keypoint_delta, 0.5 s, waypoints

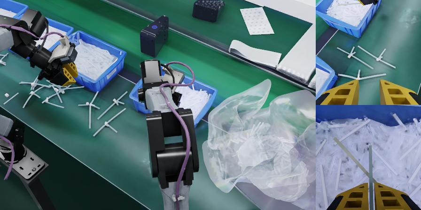R 42 856 734, 32 76 57, 88 -2 -47, 3. L -255 750 735, 73 68 -8, -10 -1 -99, 20. Camera 932, 0 77 64, 100 0 0

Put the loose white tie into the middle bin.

R500497502504497502496497506 L500498500501500501501500501
